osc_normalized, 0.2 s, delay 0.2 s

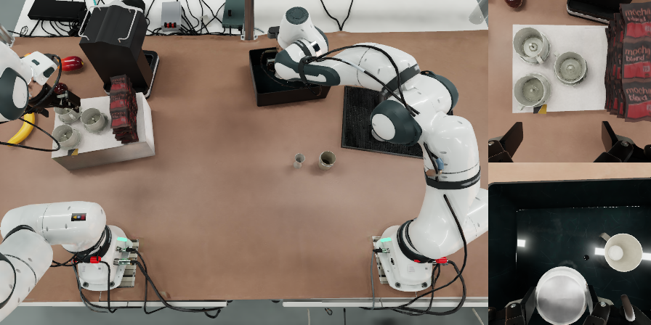R 676 -124 136, 22 2 -98, 13 -99 0, 62. L 348 588 345, 17 3 -98, 16 -99 0, 90. Camera -191 18 1187, 40 1 -92, 0 -100 -1

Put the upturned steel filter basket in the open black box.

[0.046, 0.009, 0.000, 0.000, 0.000, 0.000, 0.51, 0.000, 0.000, 0.000, 0.000, 0.000, 0.000, -1.00]
